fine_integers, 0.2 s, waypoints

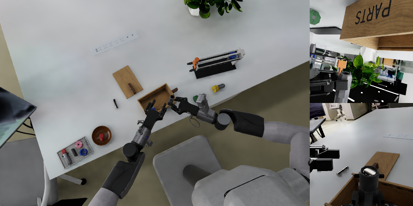R 448 3 157, 74 65 -18, 61 -76 -24, 25. L 453 72 208, 62 -75 -23, 72 66 -21, 48. Camera 283 172 1120, 20 -9 -98, -41 -91 0
44830,305,15673,-19814,-4827,-15095,2493,45302,7220,20822,6130,17752,-7747,4757

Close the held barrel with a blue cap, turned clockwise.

44797,-2244,15604,-19855,-4862,-15099,1202,45801,7328,20745,5976,18663,-7673,4826
